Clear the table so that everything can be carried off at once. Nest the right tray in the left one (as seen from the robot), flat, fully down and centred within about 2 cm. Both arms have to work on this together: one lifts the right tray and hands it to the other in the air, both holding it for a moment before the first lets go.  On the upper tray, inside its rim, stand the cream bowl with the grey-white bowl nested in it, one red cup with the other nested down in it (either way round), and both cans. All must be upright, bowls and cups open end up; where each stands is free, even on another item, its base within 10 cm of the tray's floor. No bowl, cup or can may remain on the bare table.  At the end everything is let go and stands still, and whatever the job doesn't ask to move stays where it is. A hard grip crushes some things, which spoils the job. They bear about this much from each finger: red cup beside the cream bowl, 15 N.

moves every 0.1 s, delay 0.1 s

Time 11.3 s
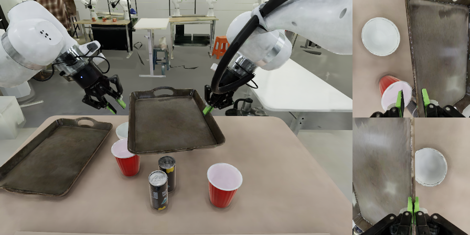C533 R527599407448585490583553514004e587512300 L454587395552585508584447514030e390506276

hold
hold
hold
hold
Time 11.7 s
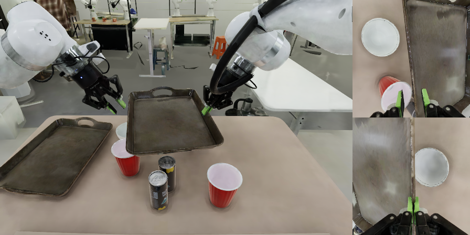C533 R526599407448585490583553514004e587512300 L454587395553585509583447514030e390506276

hold
hold
hold
hold
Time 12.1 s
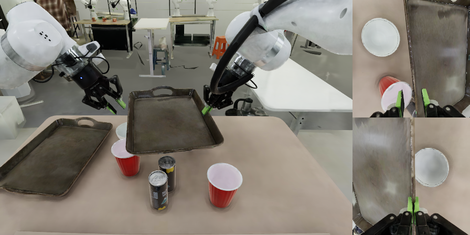C533 R526599407447585490583553514004e587512300 L454587395553585509583447514030e390506276

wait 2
L505506501
L509513502
L512518503
L511517504499500499500
L509512503
